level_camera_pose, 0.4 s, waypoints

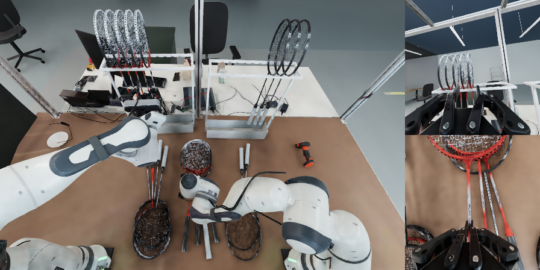R -44 1068 297, -2 100 7, 100 2 -7, 8. L -233 494 615, -14 -25 96, 98 8 16, 47. Camera 1116, 2 81 58, 100 -3 0
R489767324498600507600502493008 L442623404486475596598508516047

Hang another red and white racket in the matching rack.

R495723330479597507596520519000 L447617381490454588597513518046
